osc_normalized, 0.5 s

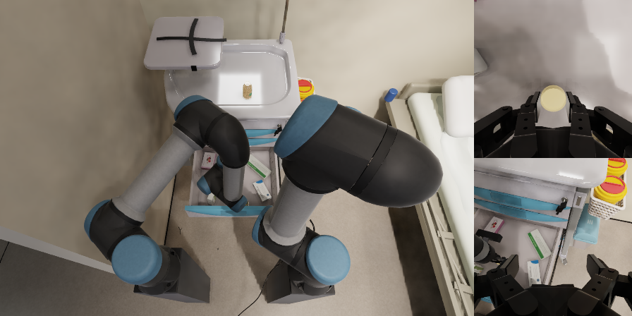R 420 -233 74, 60 16 -79, 26 -97 0, 85. L 449 42 -337, 1 0 -100, -1 -100 0, 30. Camera -123 -28 938, 51 2 -86, 0 -100 -2

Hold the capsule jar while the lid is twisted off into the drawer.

[0.000, 0.000, 0.000, 0.000, 0.000, 0.000, -1.00, -0.001, 0.000, -0.082, 0.000, 0.000, 0.000, 0.99]
